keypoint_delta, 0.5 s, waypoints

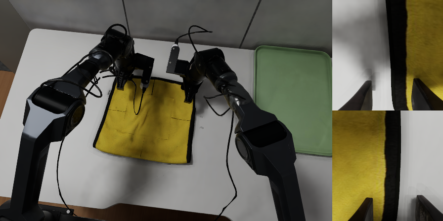R 68 847 410, -19 97 18, 22 -14 97, 37. L -125 848 449, -1 99 13, -19 12 -97, 35. Camera 867, 0 94 35, 100 0 0

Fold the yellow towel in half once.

R502507494511496523495508452 L501505495504496526491506457
